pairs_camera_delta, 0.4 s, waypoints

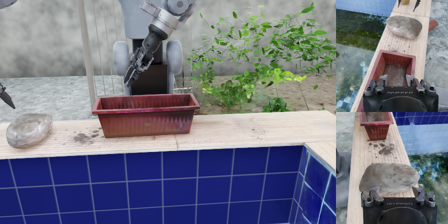R -495 -4 860, 64 75 19, -10 32 -94, 78. L -129 -96 897, -54 83 13, -34 -35 87, 47. Camera 420, -1 -92 -38

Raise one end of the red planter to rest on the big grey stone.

R: position x=-31 y=+25 z=+34 rotation rx=+3.5 ry=-11.4 rz=+0.5 grip=-1 | L: position x=-21 y=+19 z=+69 rotation rx=-10.5 ry=+10.7 rz=+7.5 grip=-1
